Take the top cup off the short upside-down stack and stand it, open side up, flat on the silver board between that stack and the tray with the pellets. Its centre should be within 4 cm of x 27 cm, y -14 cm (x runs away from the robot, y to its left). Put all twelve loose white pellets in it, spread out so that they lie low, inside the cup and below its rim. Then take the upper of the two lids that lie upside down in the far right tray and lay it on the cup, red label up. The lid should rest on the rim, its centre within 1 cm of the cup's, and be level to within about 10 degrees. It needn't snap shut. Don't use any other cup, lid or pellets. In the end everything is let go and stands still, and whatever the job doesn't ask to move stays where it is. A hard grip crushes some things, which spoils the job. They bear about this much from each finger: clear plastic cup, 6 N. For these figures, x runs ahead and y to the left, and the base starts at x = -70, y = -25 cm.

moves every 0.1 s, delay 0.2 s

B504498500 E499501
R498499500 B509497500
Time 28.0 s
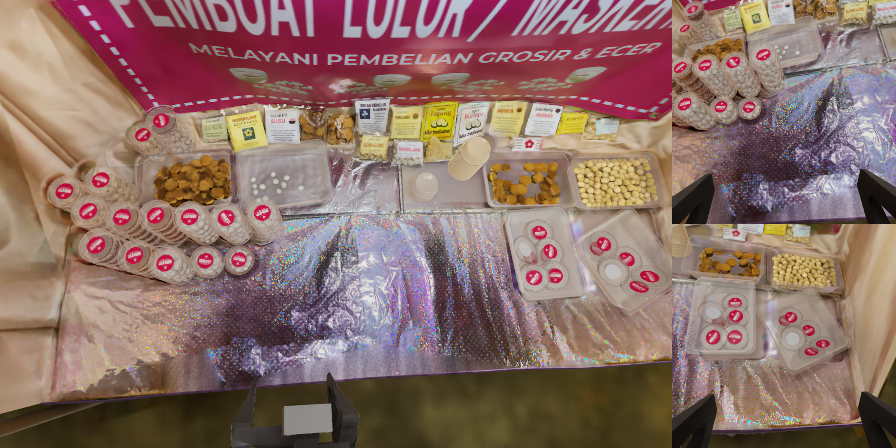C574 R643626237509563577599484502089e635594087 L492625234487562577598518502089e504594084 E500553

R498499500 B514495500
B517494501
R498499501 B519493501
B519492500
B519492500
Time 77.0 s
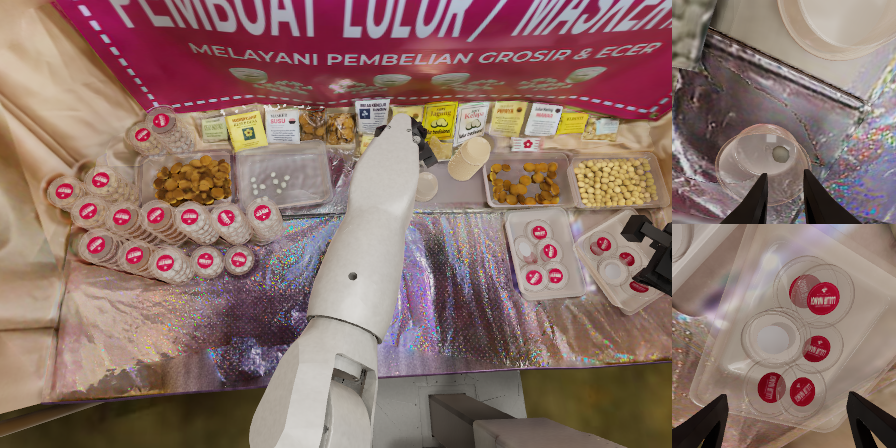C574 R658674281512599506558488581074e679626173 L528685323500600501543501409022e500610219 E500553

L436486505500504501500
L426492507501504502500
L428498506500504502500
L432501505500504501500
L433501506500504501500
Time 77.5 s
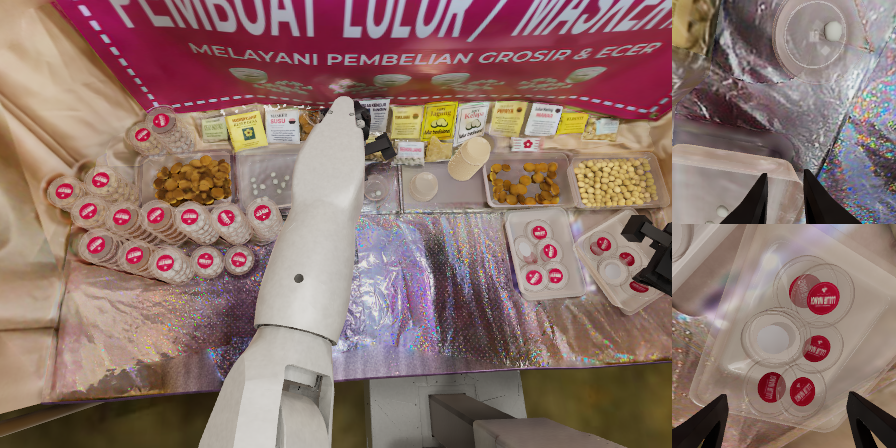C574 R658674281512599506558488581074e679626173 L501679324500600500533500406022e490605218 E500553

L433501506500504501500
L439508507
L446515507500501500500
L466520504
L482522502
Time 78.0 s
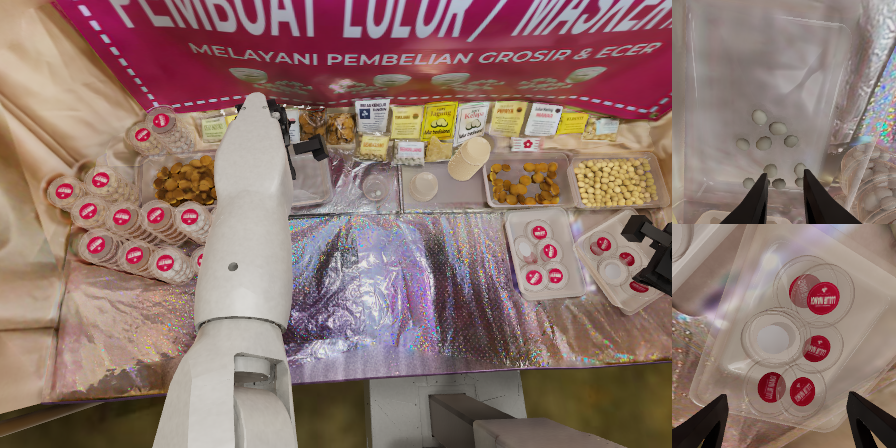C574 R658674281512599506558488581074e679626173 L468683325499600500527500404022e484599221 E500553

L498518503
L505515502
L504510502
L503507502
L501505501
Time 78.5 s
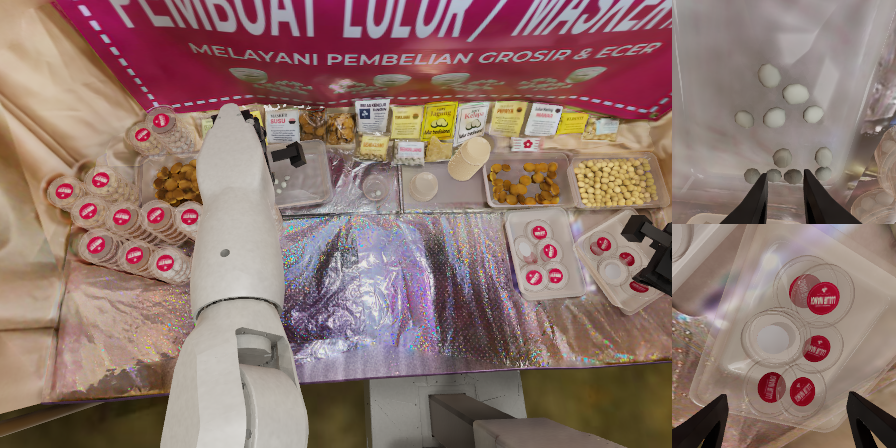C574 R658674281512599506558488581074e679626173 L466689325501600500527500404022e486598225 E500553

L502504501
L502503501
L502502502
L502502501
L502502501
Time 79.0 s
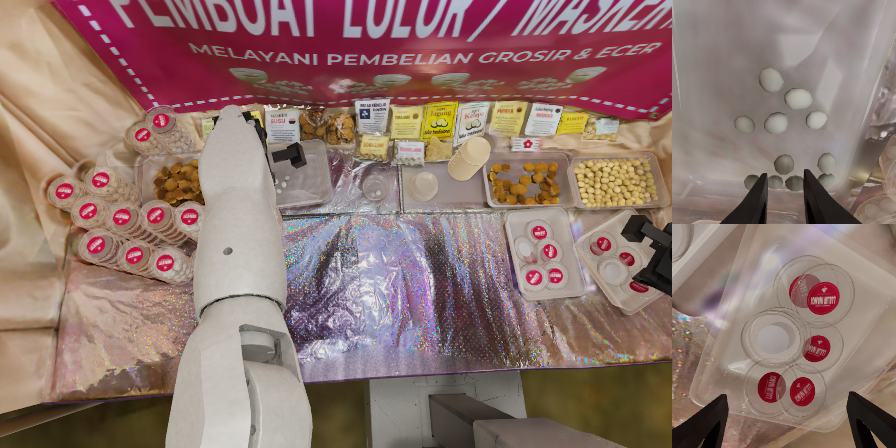C574 R658674281512599506558488581074e679626173 L466690325501600500527500404022e487599226 E500553

hold
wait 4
L500505500
L500508500
L501511499
L501512499
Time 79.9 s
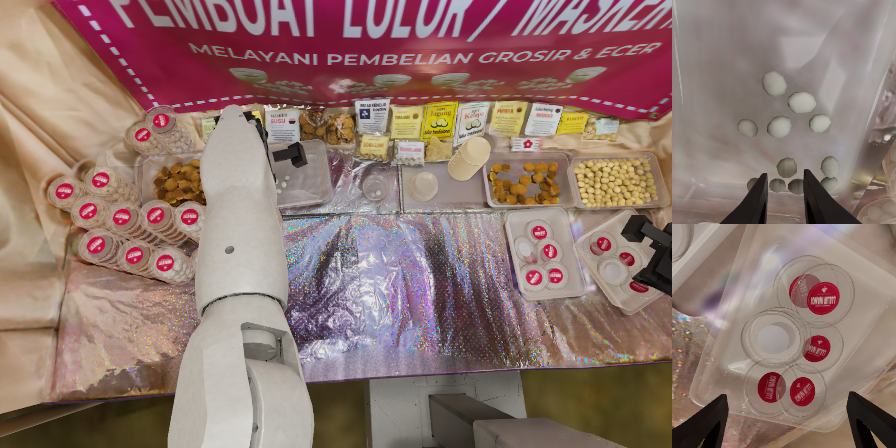C574 R658674281512599506558488581074e679626173 L466691326500600500527500404022e488599226 E500553

L501509500500500500495
L501505500500500500495
L500502500500500500495
L499501500500500500495
L499502500500500500495
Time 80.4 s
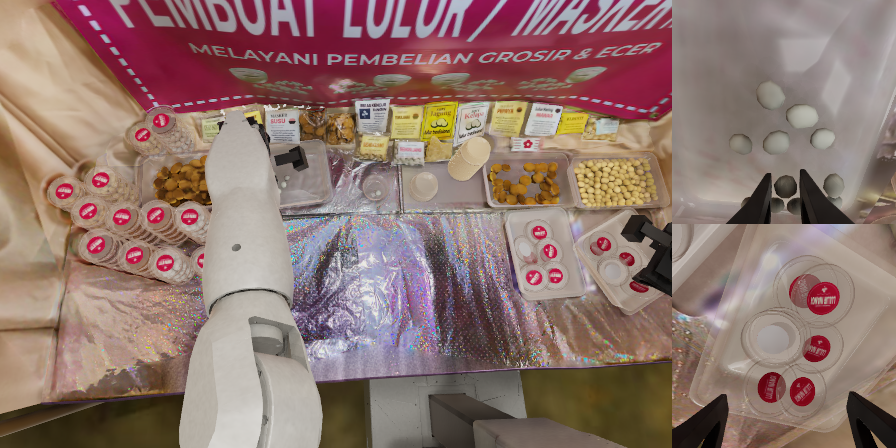C574 R658674281512599506558488581074e679626173 L466694326500600500527500404017e489599227 E500553

L499502499500500500495
L500490500500500500495
L501478500500500500495
L516465500500500500495
L527458498501499501509
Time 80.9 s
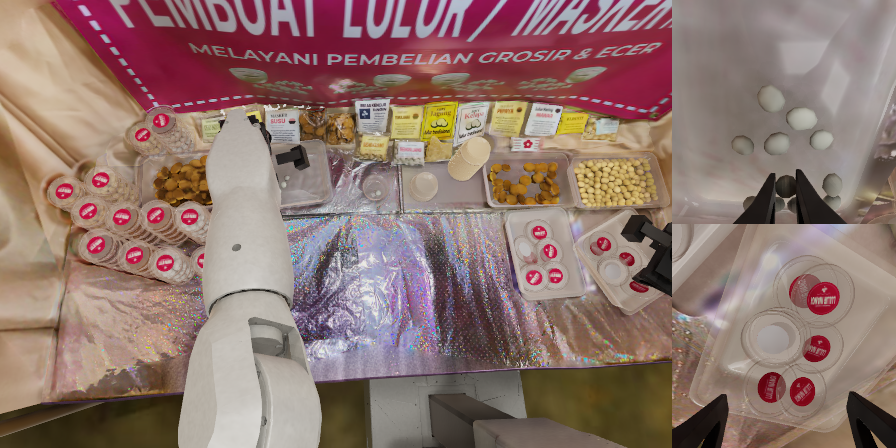C574 R658674281512599506558488581074e679626173 L468690326501600500526500403013e488599226 E500553

L548474498
L562492497
L572504495
L577507495
L575508498
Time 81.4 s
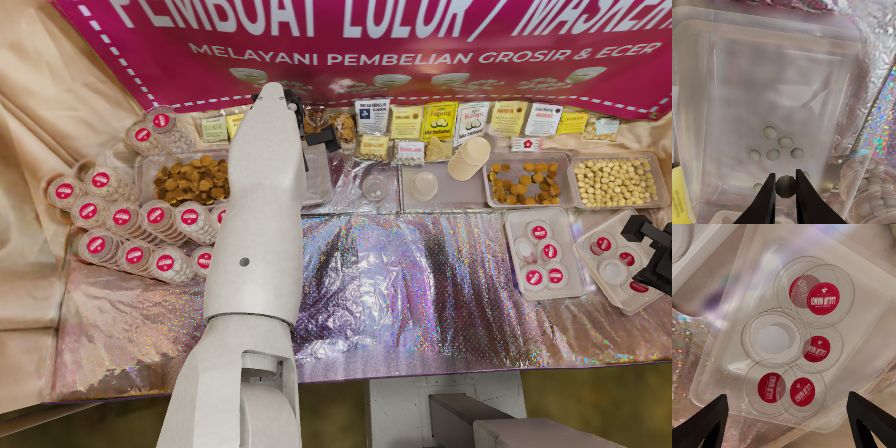C574 R658674281512599506558488581074e679626173 L493678327499600501528501404013e488602221 E500553

L571510500
L560517500
L552524499
L536520501
L523517500
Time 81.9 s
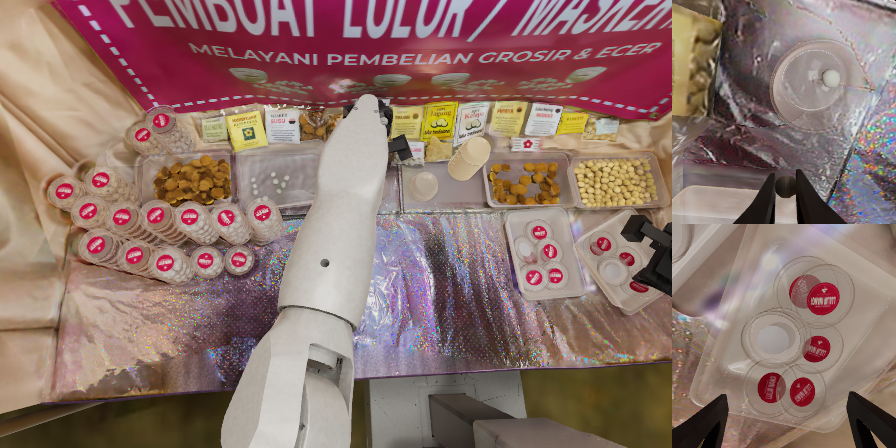C574 R658674281512599506558488581074e679626173 L521684327500600501527501404013e498608223 E500553

L511508501
L501503502
L499501501
hold
hold
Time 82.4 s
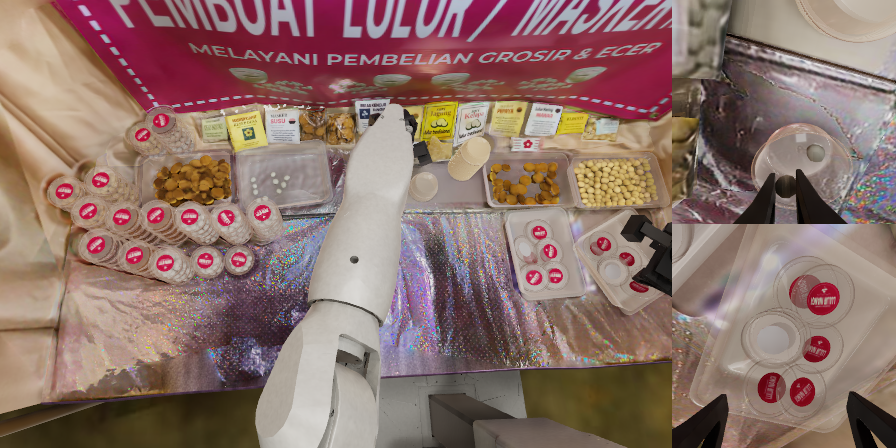C574 R658674281512599506558488581074e679626173 L528688328500600500527500404013e504610224 E500553

hold
L499501500500500500514
L499501500500500500509
L494492500499497500500
L488484499499493501500
L467478499499489502500
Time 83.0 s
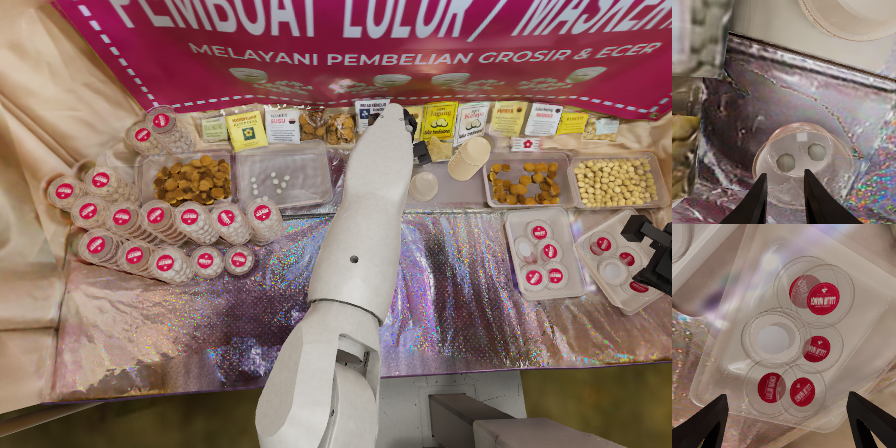C574 R658674281512599506558488581074e679626173 L527688327500600500528500404023e502609224 E500553

L449477498499487503500
L435486495499485504500
L430496492498484504500
L432504489497485503500
L433507490497485502500
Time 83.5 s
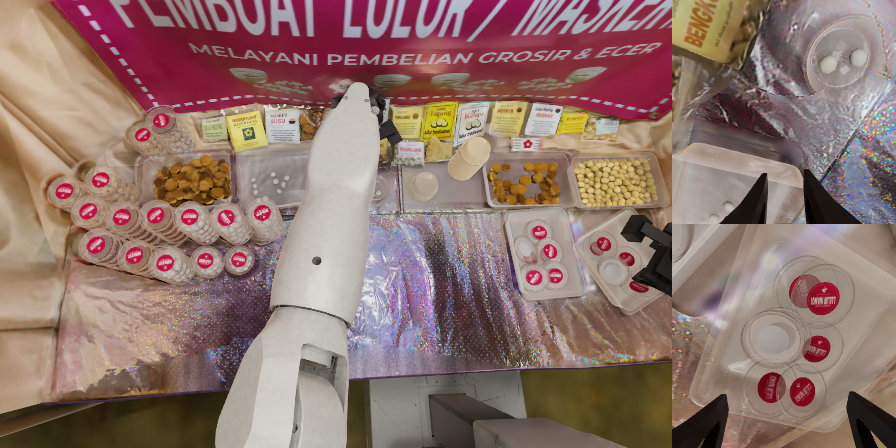C574 R658674281512599506558488581074e679626173 L504677328496600499550501413023e494606222 E500553

L441513492498488502500
L447519494499491502500
L468524495499496501500e507505503
L483525496e512508505
L500522499
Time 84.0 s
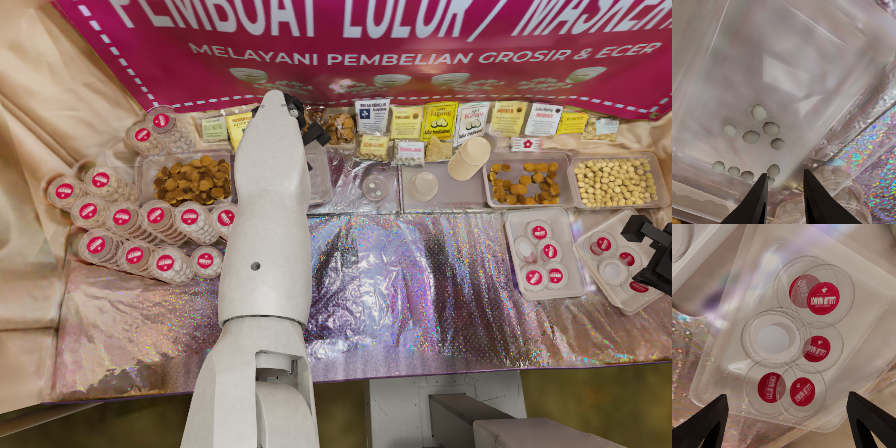C574 R658674281512599506558488581074e679626173 L473683323492600495566502425023e490603221 E500553

L508518499
L506512500
L503509501
L502505501
L503503502
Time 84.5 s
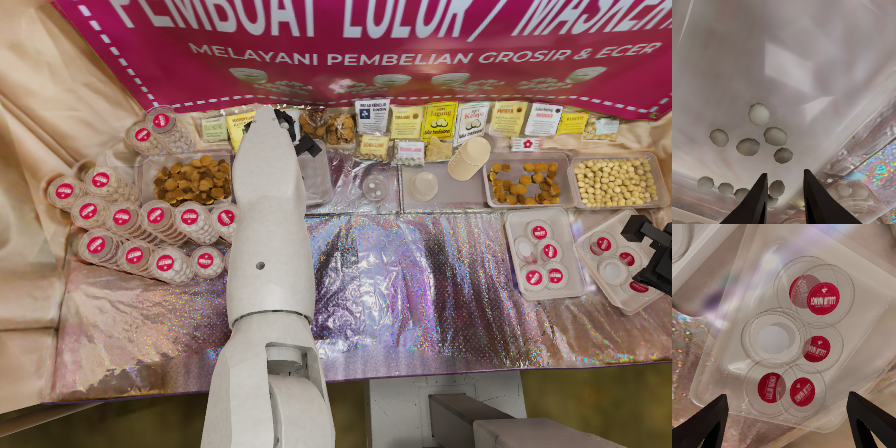C574 R658674281512599506558488581074e679626173 L474690322492600494565501424023e493605222 E500553

L503502501
L503502501
L503502500
L503502500
L503502500
L502502500
L501502500
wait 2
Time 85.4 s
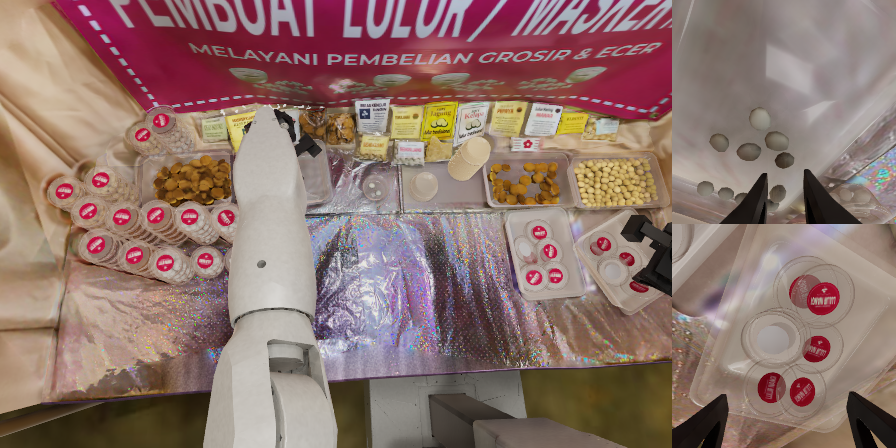C574 R658674281512599506558488581074e679626173 L475690323493600495565501424023e494605223 E500553

hold
L501506501
L501510501
L502512502
L501512502
L501507502
L500503501
